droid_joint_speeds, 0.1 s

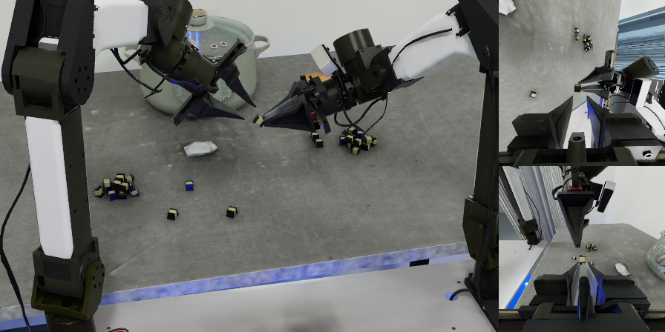R joints 21 95 52 2 -62 -38, 307 -31 150, 3 95 -31, 100 -4 -1, 11. L joints -28 95 77 -41 39 -40, 298 13 180, 2 -75 -67, 1 -67 75, 25. Camera -756 208 748, 83 -16 -53, -19 -98 0

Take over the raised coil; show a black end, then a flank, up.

[0.01, 0.10, -0.07, 0.48, -0.24, 0.11, 1.00, -0.03, 0.03, 0.01, 0.03, -0.02, -0.03, 0.71]
